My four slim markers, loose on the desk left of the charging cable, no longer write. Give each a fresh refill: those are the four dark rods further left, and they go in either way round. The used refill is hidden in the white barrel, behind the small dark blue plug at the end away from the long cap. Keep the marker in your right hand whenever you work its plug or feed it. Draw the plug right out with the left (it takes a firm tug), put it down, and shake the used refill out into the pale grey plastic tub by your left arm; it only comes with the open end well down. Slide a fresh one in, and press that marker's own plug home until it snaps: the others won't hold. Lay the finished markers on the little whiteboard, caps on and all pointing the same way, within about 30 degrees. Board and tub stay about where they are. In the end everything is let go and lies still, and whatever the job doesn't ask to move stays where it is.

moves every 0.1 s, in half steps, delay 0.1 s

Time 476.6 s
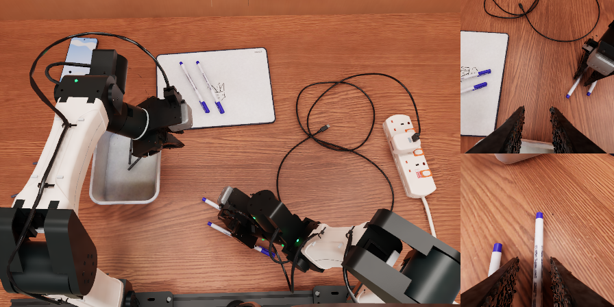C569 R496724297433565536547500588028 L477684326564577505510498400023

R508514502495504497500
R506512501498504496500
R505506503
R505506503
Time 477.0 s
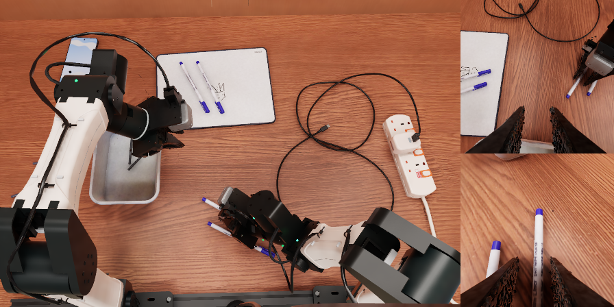C569 R497725297433565536548501588028 L477684326564577505510498400023

R505506503
R503506502
R503506502
R503506502
R503504502499502497495
R503504502499502497495
R503504502499502497490
R502504501499500497490
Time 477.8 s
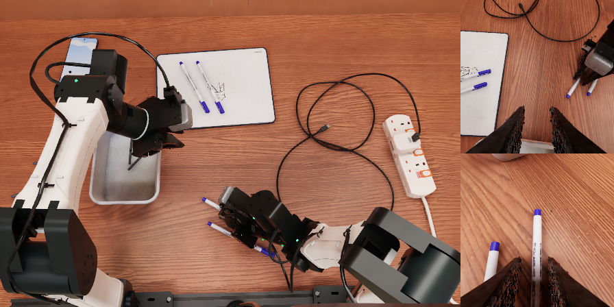C569 R497725297434565537549501587022 L477684326564577505510498400023

R503504499499500497490
R503504499501500498492
R503504499501500498494
R504504500501500498495
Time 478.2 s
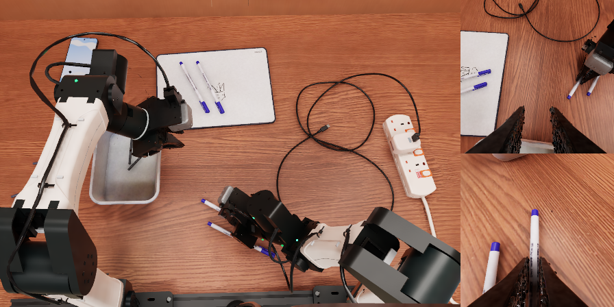C569 R496725297434565536549501587008 L477684326564577505510498400023

R504504500499500497495
R504504500501500498495
R498492503503500502505
R491478507506500506500
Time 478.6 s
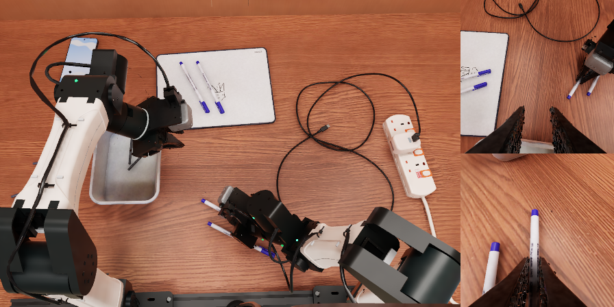C569 R496725297434565536549501587008 L477684326564577505510498400023

R484452519513500513500
R475424530523498520500
R474424529522498522500
R475414534535490516500
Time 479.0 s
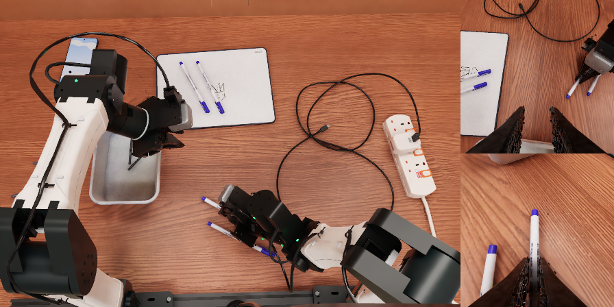C569 R496723299433563539550499587008 L477684326564577505510498400023

R480412537543486507500
R486406543555482502500
R490406545559480498500
R491410546562480497500
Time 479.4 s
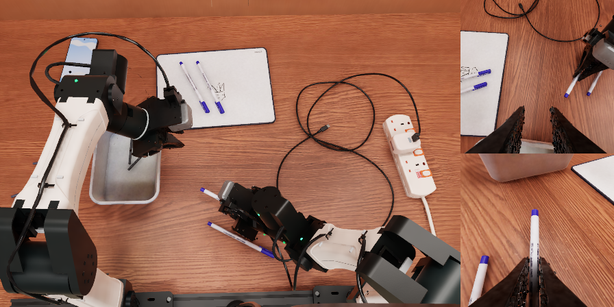C569 R497717303432558546546485588008 L477684326564577505510498400023

R492410544565478497500
R496412542565478497500
R501416538564478494500
R504422533562476493500
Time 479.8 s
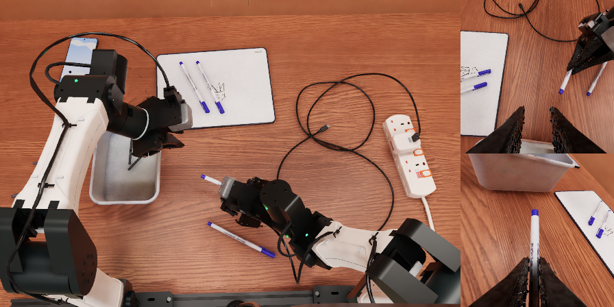C569 R498710310431548555538459583008 L477684326564577505510498400023

R506428529560476489500
R506430525560476489500
R504428521560474489500
R503428518560472489500
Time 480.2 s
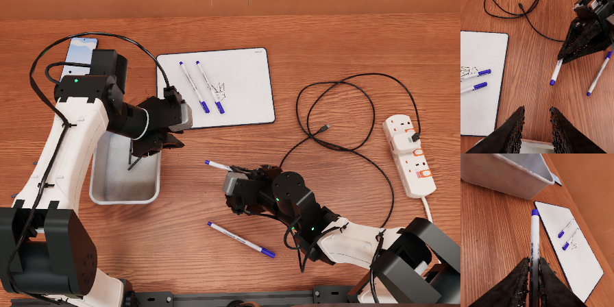C569 R501703317431538562529436571008 L477684326564577505510498400023

R504432516560472489500
R503432514560470489500
R503440511558470485500
R501446510556472484500 L509500501
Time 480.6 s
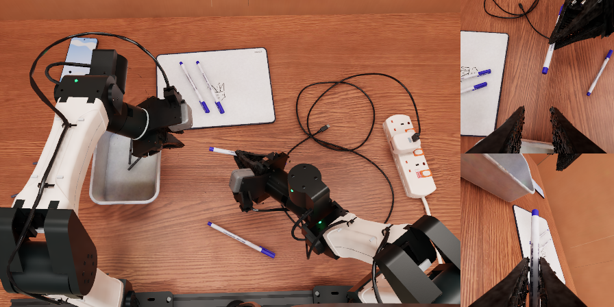C569 R504695322429525565519417553008 L477684326564577505510498400023

R500444512558470485500 L517500503
R498444511555472486500 L532500505500502500500
R495446509549474487500 L544500505
R490442506546476493500 L546500504
